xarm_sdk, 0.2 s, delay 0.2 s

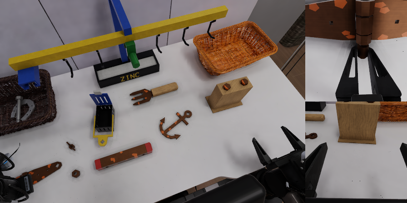R 127 -330 110, 100 0 -7, 0 -100 1, 97. L 237 402 13, 2 0 -100, 9 -100 0, 14. Camera 89 50 655, 43 -16 -89, -34 -94 0
right.set_servo_cartesian([126.7, -330.2, 110.1, 174.8, -86.1, 5.3])
right.set_gripper_position(850)
left.set_servo_cartesian([237.4, 402.4, 12.9, -179.9, -1.1, 5.0])
left.set_gripper_position(120)

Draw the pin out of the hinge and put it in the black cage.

left.set_servo_cartesian([224.5, 401.2, 14.0, -180.0, -0.7, 5.2])
left.set_gripper_position(0)
